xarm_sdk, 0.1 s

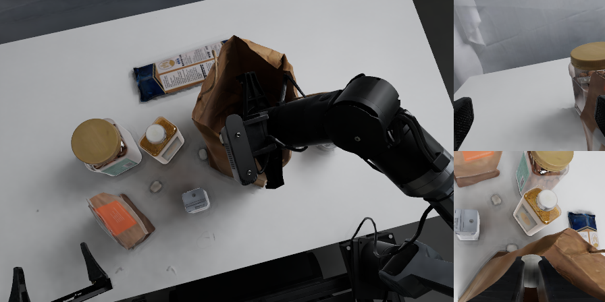R 303 -23 300, 20 55 -81, 97 3 26, 9. L 182 323 206, 98 13 -13, 9 -96 -25, 100. Camera 204 15 791, 16 -6 -99, -25 -97 2
right.set_servo_cartesian([302.7, -23.3, 300.3, 162.1, -31.8, 101.2])
right.set_gripper_position(79)
left.set_servo_cartesian([182.3, 323.4, 206.0, -117.6, -73.6, -55.8])
left.set_gripper_position(850)

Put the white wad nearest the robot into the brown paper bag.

right.set_servo_cartesian([339.0, -43.7, 302.6, 164.7, -34.2, 92.3])
right.set_gripper_position(43)
